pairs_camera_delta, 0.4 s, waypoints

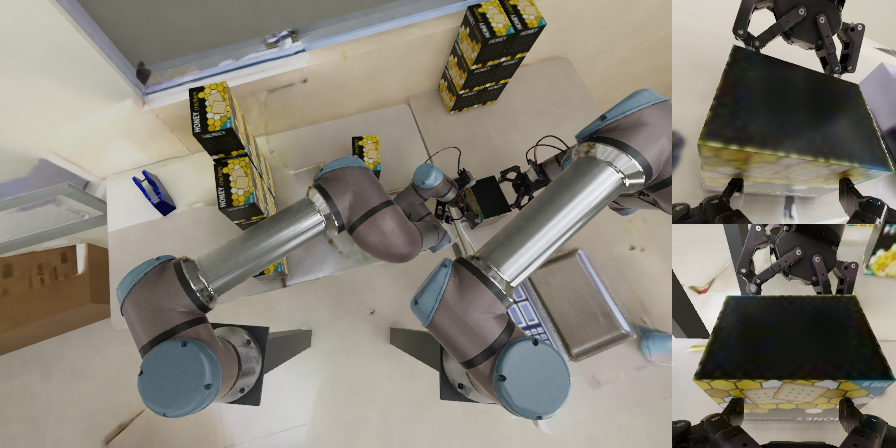R 582 -94 1152, -57 42 71, -28 -91 31, 88. L 479 -55 1153, 69 29 66, 24 77 -60, 88. Camera 1175, -4 -29 -96

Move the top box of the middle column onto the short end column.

R: position x=+17 y=-11 z=-6 rotation rx=+0.2 ry=+0.0 rz=+0.0 | L: position x=-29 y=+2 z=-11 rotation rx=+0.4 ry=-0.4 rz=+0.5
